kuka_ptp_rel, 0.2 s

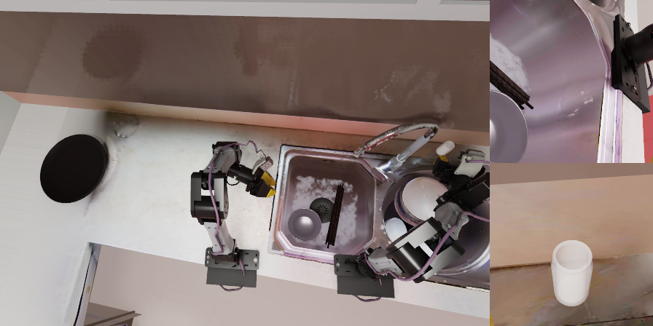R joints -51 94 48 12 -32 -22, 340 -508 333, 86 -21 -47, -22 -97 3, 70. L joints -1 115 69 -83 62 77, 247 82 311, -31 -88 -37, -64 -10 76, 65. Camera 2 -2 1373, 30 17 -94, 6 -99 -16

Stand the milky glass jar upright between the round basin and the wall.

R: PTP_REL {A1 -0.41, A2 -0.99, A3 -0.34, A4 -0.69, A5 -0.33, A6 -0.40}
R: GRIP(70.7)
L: GRIP(66.1)
